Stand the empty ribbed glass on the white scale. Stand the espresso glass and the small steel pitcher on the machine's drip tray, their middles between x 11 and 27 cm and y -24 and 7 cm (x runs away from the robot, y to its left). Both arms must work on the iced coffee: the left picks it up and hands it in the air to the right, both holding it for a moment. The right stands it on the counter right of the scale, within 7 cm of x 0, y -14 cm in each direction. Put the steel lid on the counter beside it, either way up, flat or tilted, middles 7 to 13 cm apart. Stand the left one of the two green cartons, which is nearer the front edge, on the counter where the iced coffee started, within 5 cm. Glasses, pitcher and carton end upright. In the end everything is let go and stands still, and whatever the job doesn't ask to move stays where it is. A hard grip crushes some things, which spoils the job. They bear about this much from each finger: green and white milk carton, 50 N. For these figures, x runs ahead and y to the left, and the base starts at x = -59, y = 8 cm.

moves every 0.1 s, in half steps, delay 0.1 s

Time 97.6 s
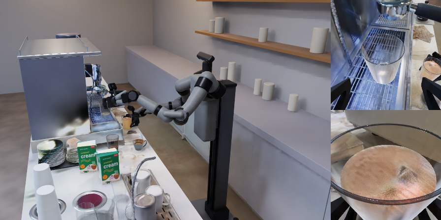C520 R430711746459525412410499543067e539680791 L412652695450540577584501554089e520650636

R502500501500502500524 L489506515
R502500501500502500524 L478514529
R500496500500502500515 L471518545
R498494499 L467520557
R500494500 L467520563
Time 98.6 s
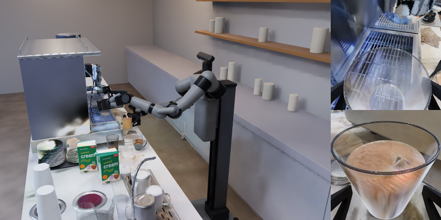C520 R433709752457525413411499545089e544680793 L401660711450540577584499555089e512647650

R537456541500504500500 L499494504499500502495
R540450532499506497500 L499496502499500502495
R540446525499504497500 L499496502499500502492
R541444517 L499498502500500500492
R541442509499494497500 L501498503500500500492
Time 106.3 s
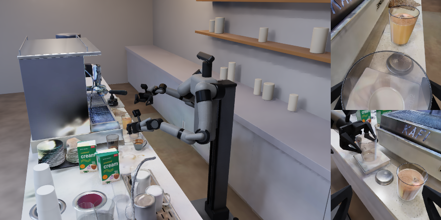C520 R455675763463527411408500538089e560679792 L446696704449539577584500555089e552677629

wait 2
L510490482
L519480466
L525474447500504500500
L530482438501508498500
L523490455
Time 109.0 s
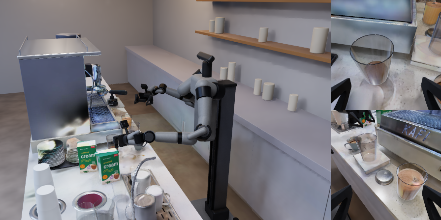C520 R455675763463527411408500538089e560679792 L433693653451538578585501553089e548666620

L483494493
L487496494498498499500
L487496494
L485494495
L489496496
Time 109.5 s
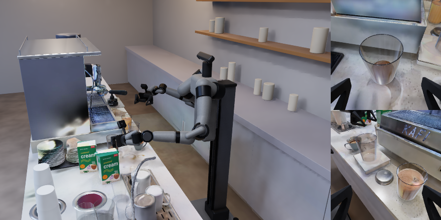C520 R455675763463527411408500538089e560679792 L429694651450540577584501555089e546666621

L496492501
L500492500
L500494500
L500494500
L500494500
L500494500
L500496500
hold
L500496500
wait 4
L491506514
L482514530
L471520545
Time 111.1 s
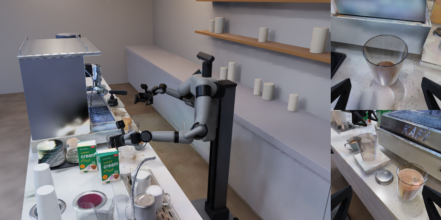C520 R455675763463527411408500538089e560679792 L427694652449539577584501555089e543666623

L467524557
L465524558
L463522557
L470516547
L477510539
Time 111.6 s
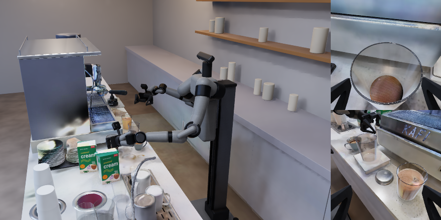C520 R455675763463527411408500538089e560679792 L419701665450539577584501554089e535667630

L488504519500498500495
L495500509498498499495
L499500504498500499492
L499502502501500498492
L499500502501500498492
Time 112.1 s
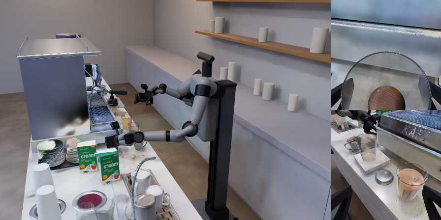C520 R455675763463527411408500538089e560679792 L417701667449539577584501555078e533667633

L501502503500500500492
L501500503500500500492
L501500503500500500492
L501500503500500500495
L499498502500500500495
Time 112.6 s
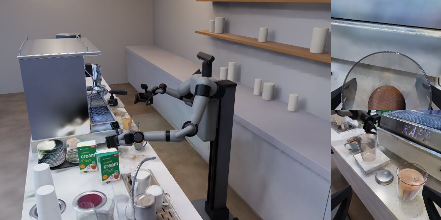C520 R455675763463527411408500538089e560679792 L417702667449539577584501555074e533667633

L500488500500500500506
L499478502
L500464500
L497446497
L495442494
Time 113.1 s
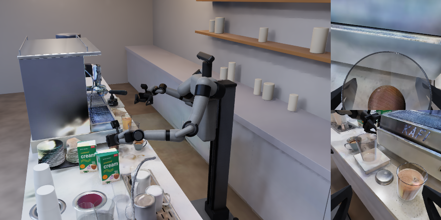C520 R455675763463527411408500538089e560679792 L418698668450540577584500554074e533667632

L495444494
L495466496
L497480497
L497488497
L497488497
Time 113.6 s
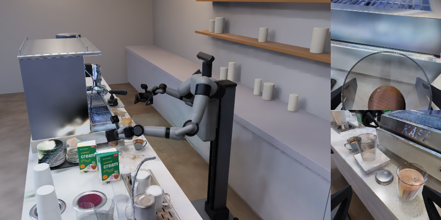C520 R455675763463527411408500538089e560679792 L418693668450540577584501554074e534665630

L496488499
L496488499
L498490499
L498492499
L498492499
L500494500
L500496500
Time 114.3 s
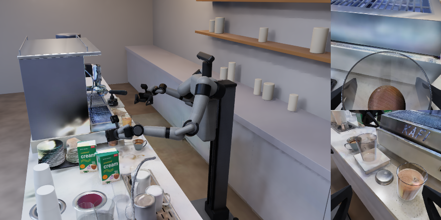C520 R455675763463527411408500538089e560679792 L418692668450539577584501554074e534665630

hold
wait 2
L499476496
L499454496
L497418491
L495396488499498502500
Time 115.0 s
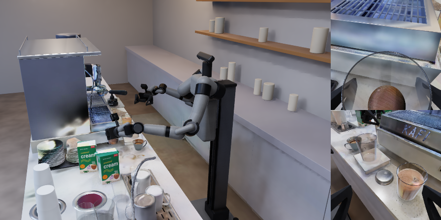C520 R455675763463527411408500538089e560679792 L418685667450540577584499555074e533662628

L494384494
L492384499
L484394522497498501500
L479400546
L476428564
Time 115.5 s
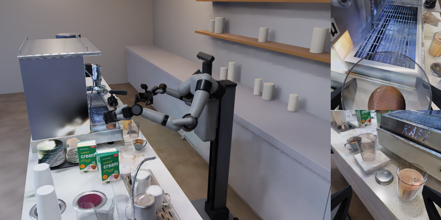C520 R455675763463527411408500538089e560679792 L415659668448541575582500557074e529654627

L476452574e461490538
L477474572e463494543
L476488570
L476494570
L476494574
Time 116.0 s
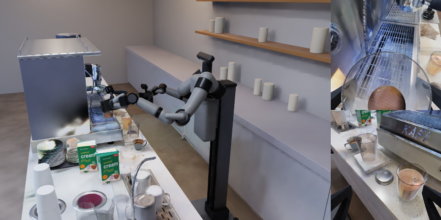C520 R455675763463527411408500538089e560679792 L409652686448540576582500557074e520651635

L485494548
L485498546
L478506556
L476508570500502500500
L487498553
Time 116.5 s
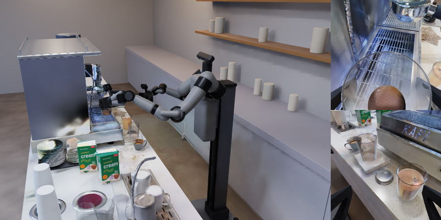C520 R455675763463527411408500538089e560679792 L404654700449540576582498557074e515649643

L489498541
L484506537
L485512539
L490508537
L492502531
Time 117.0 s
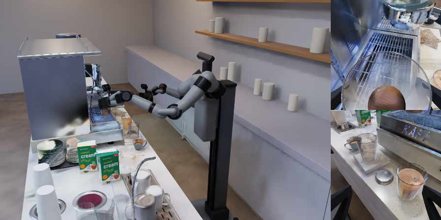C520 R455675763463527411408500538089e561679792 L401657708449540576583498556074e512648650

L495500522499504504500
L496504513
L497508510
L498510512
L500510515
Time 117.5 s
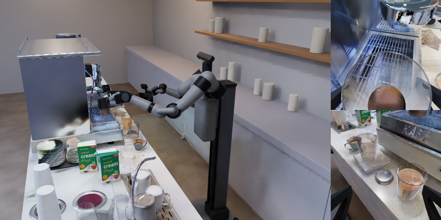C520 R455675763463527411408500538089e561679792 L400658711449539577583500556074e511648652

L500514515
L500512513
L499506508
L501504504
hold
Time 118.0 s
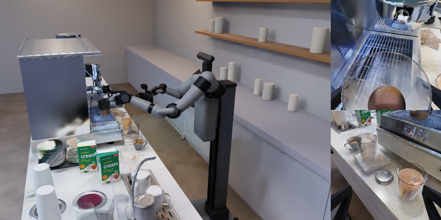C520 R455675763463527411408500538089e561679792 L400660713449539577584500555074e511648653

L501504504
L501504503
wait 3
L499498502498500499517
L500498500500500500517
L500498500500500500511
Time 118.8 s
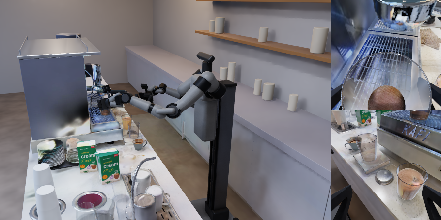C520 R455675763463527411408500538089e561679792 L400660713450539577584501554088e511648653

hold
hold
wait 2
L511492485499500497500
L523486467499502497500
L537490451495506496500
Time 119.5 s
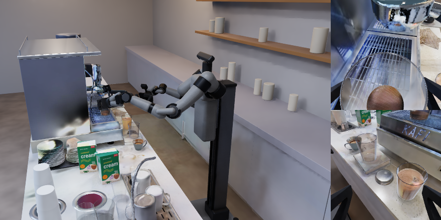C520 R455675763463527411408500538089e561679792 L402658711450539577584502554089e512649651

L544502441492510493500
L530506457494508494500
L532510458492510493500
L544510455490514491500
L549508446488516492500
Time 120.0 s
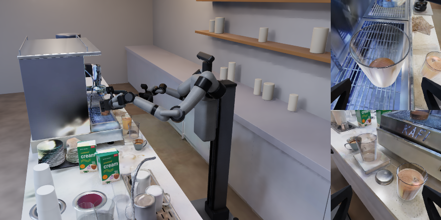C520 R455675763463527411408500538089e560679792 L411659700459547578589502545089e517649640

L530510457492508493500
L533514462491510495500
L546516460489518494500
L552516449487520494500
L530512459491510495500
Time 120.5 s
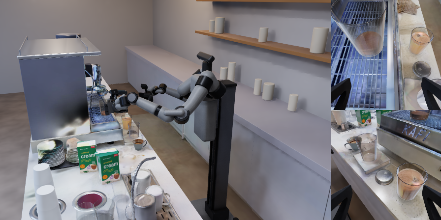C520 R455675763463527411408500538089e560679792 L421664688471557577594501534089e522646630

L532516464493512496500
L545520464490520497500
L549528451489522496500
L531518462493512496500e519500481
L531524468492512498500
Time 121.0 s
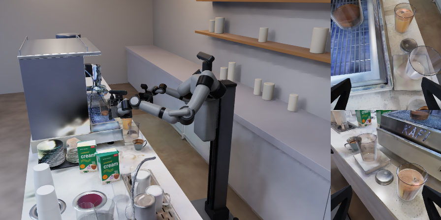C520 R455675763463527411408500538089e560679792 L430670678483564575598501521089e528644623

L542530467492520498500
L548540455490522497500
L532532464493512496500
L535534469493514496500
L543538465492520499500
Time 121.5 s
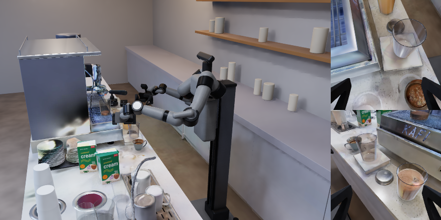C520 R455675763463527411408500538089e560679792 L439676671495569573600502505089e533644619

L548544461490522499500
L534534467493512496500e516478484
L529528474495512496500e511474487
L527520473493514502500
L526518472493512502500
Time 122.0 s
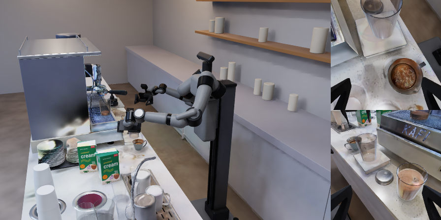C520 R455675763463527411408500538089e560679792 L448687664506573568599502490089e537642616

L524518476496510499500
L523516482496508499500
L514512488e502474494
L512510489496504499500e499470496
L506502489497504501500
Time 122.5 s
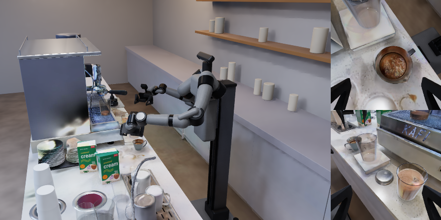C520 R455675763463527411408500538089e560679792 L454693661512576564599499483089e539641614

L504496487
L507502490498504499500
L510504488498504499500e499480497
L511504493498506499500e498478499
L504500493
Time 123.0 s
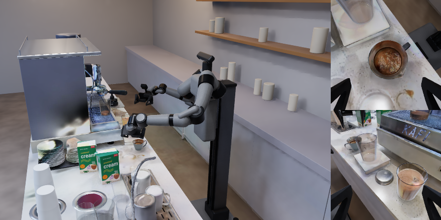C520 R455675763463527411408500538089e560679792 L456694659514577562598500478089e539638614

L499494496
L499494497
L499494497
L499494497
L499494497
L500494500
L500496500
L500496500
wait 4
L503512509
L506528521
L507544532
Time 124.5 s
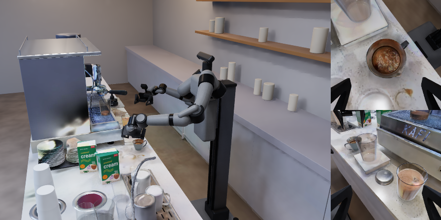C520 R455675763463527411408500538089e560679792 L455694659512577563598502480089e539638614

L514560542
L514560549
L510554547
L507542538
L507532530
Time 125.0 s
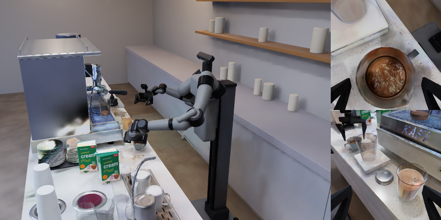C520 R455675763463527411408500538089e560679792 L458708669513577563598501479089e538643616

L503518516500500500495
L502508507500500500495
L501504503498500499490
L501502503498500499490
L501502503498500499490
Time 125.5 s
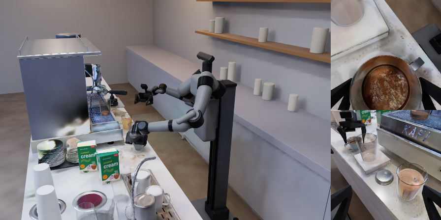C520 R455675763463527411408500538089e560679792 L458709670513577563598501479075e538645617

L501504503498500499490
L499502502500500500490
L501502503500500500495
L501500503500500500495
L502490501500500500495
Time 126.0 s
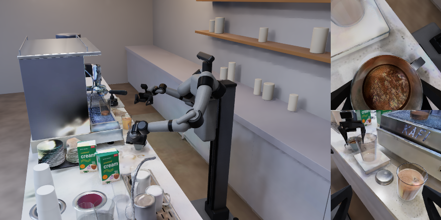C520 R455675763463527411408500538089e560679792 L458710671512577563598501479072e538645617

L501480498500498500505
L497462501
L490448497
L488442498
L489448501500498500500
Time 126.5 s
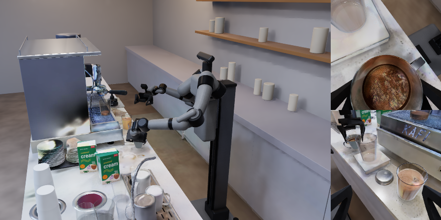C520 R455675763463527411408500538089e560679792 L458704672512577562598501479072e538643616

L492468498
L496480499
L499488497
L501488498
L500488500
L498488499
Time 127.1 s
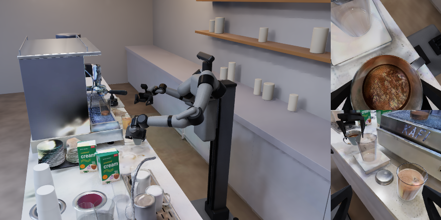C520 R455675763463527411408500538089e560679792 L457701672512577562598500481072e538641615

L498490499
L496492499
L498494499
L498494499
L500496500
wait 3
L493478502500498500500
L485458501500496500500
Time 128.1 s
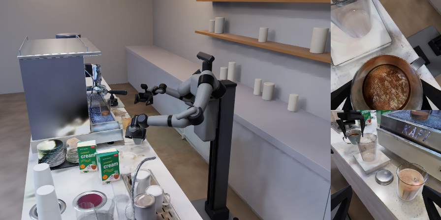C520 R455675763463527411408500538089e560679792 L457700672512577563598500481072e537639615

L468434502499492502500
L458422506499490502500
L453422508499488502500
L447424515500486500500
L443426513500484500500
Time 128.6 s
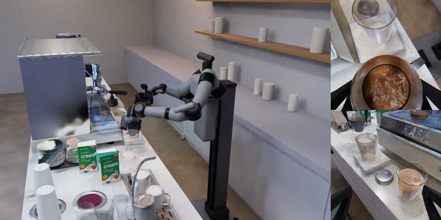C520 R455675763463527411408500538089e560679792 L447682672505577563600500492072e533633617

L443428513500482500500
L442430517502482501500
L439432520501480503500
L437446526499478502500
L437458532499478502500
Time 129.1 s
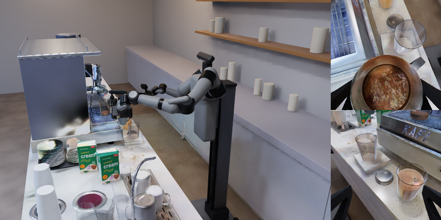C520 R455675763463527411408500538089e560679792 L432666675494577563599500510072e525627624

L454474527500484500500
L450488530497482501500
L441498534497478501500
L451498535499482502500
L461500536499486502500
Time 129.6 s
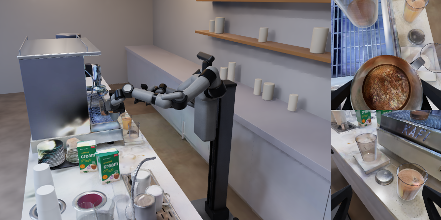C520 R455675763463527411408500538089e560679792 L419664683484577562596499527072e517625634

L462506526497486501500
L466510521497488501500
L475506519499492502500
L479504514499492502500
L487504506
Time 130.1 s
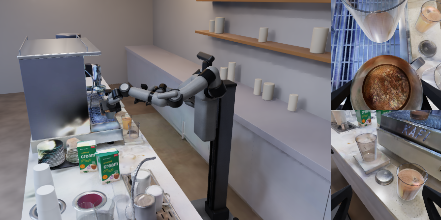C520 R455675763463527411408500538089e560679792 L412665688478576560594500535072e512625641

L491508503
L492512499498496499500
L491514501
L491514503
L491514503497496501500
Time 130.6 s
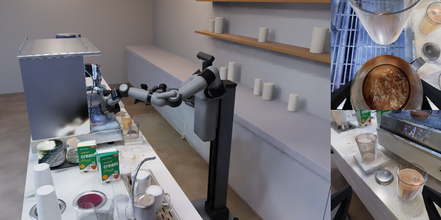C520 R455675763463527411408500538089e560679792 L411667689477577560593499537072e511626644

L492510504
L495506503
L498504499
L497502497
L497502495
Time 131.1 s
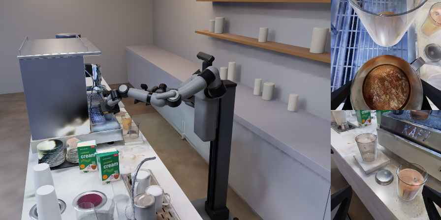C520 R455675763463527411408500538089e560679792 L410668690476577559593500538072e510626645

L499502497
hold
hold
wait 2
L501500498500500500518
L501500498500500500518
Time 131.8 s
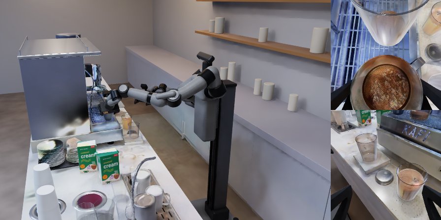C520 R455675763463527411408500538089e560679792 L409668689475577559592501538078e510626645

L500500500500500500512
hold
L500496500
L500496500
hold
L506484487498502499500
L511472472496504499500
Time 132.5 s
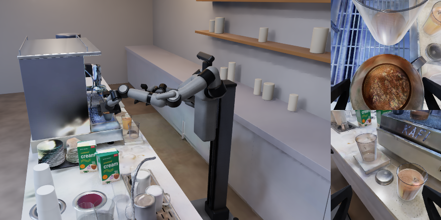C520 R455675763463527411408500538089e560679792 L410668689475577559592501538089e511625644

L520470450491508495500
L524472436485514493500
L528482431481518494500
L527488429477520493500
L523494442483516495500
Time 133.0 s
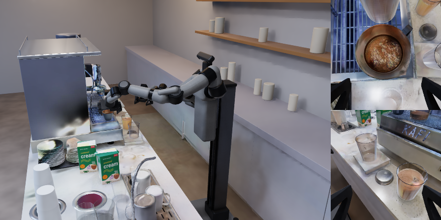C520 R455675763463527411408500538089e560679792 L416663675486585550597500526089e513619640

L520496443482516496500
L526500437477520495500
L520498452483514495500
L520500445482516496500
L524502436476524497500
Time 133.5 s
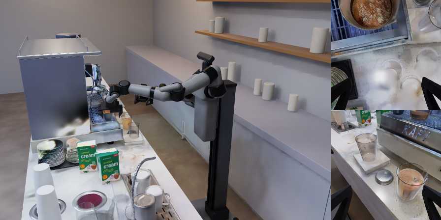C520 R455675763463527411408500538089e560679792 L420664662495593537599501511089e515615638

L520500452482514496500e507472498
L518500451484514499500e509472499
L520496443479524500500
L521496433475528500500
L524500430473526500500
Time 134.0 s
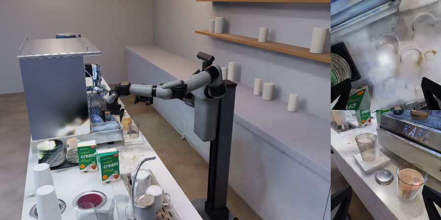C520 R455675763463527411408500538089e560679792 L425665648500598519600501491089e518611636

L523504434474526502500
L523502436474528502500
L518498443475528505500e518474491
L515496446477528507500e518472491
L513492445479528508500
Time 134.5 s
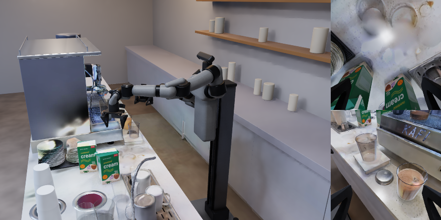C520 R455675763463527411408500538089e560679792 L430668633499600496594499467089e522608631

L514494444479528508500
L515498446478530510500
L514500448480530510500
L516498444479528512500
L516496444479528512500
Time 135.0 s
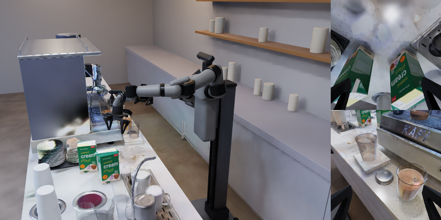C520 R455675763463527411408500538089e560679792 L432667619485597479582501443089e529605626

L516498444479528512500
L516498442481528515500
L516500442482528515500
L517500440482528515500
L518500445484526516500
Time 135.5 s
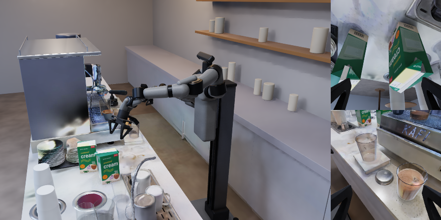C520 R455675763463527411408500538089e560679792 L435667606464588470565501424089e538603619

L518502451487522515500
L514502462491516510500
L512504470493512508500
L510504476495512509500
L509504478496510507500
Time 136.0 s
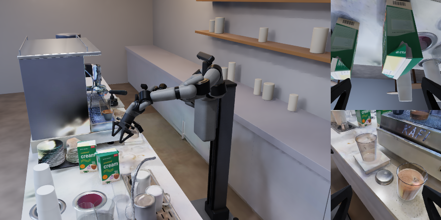C520 R455675763463527411408500538089e560679792 L437667597449581470551501414089e545602615

L509504478494506505500
L507504485497506503500
L506502489497508503500
L507502485496506505500e514508488
L507504483496506505500e514508488
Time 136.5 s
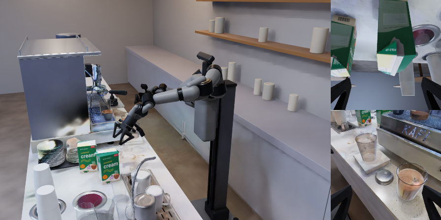C520 R455675763463527411408500538089e560679792 L438667593444577470546499411089e548602613

L506506487
L502500492
hold
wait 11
L490512491
L481526481
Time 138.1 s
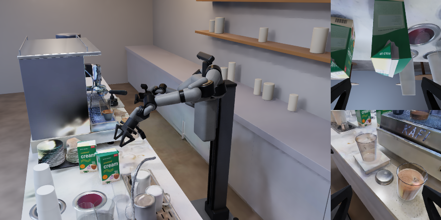C520 R455675763463527411408500538089e560679792 L438669590442576470544499410089e548605613

L473544479
L464554488
L461558490
L466554495
L478538503
